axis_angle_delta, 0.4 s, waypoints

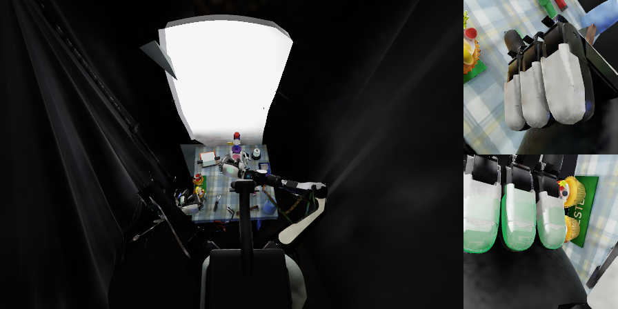R 490 43 190, 66 17 -74, 7 -98 -16, 75, tips 46 128 71, 58 31 86, 27 85 -5, 45 78 -12, 57 80 -32. L 326 238 94, 74 -17 -65, -22 -97 0, 81, tips 32 -127 75, 38 -22 85, 18 -76 6, 34 -76 -8, 49 -75 -21. Camera -171 38 1256, 55 -1 -84, -1 -100 0

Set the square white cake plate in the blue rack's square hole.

right position: 1.8 -3.5 -7.0; rotation: -0.75 0.25 -0.61 11.7; gripper: 8.1; thumb: 0.0 0.0 0.0; index: 0.0 0.1 0.0
left position: 0.0 0.0 0.0; rotation: -0.67 -0.56 -0.50 0.1; gripper: 8.6; thumb: 0.0 0.1 0.0; index: 0.0 -0.1 0.0
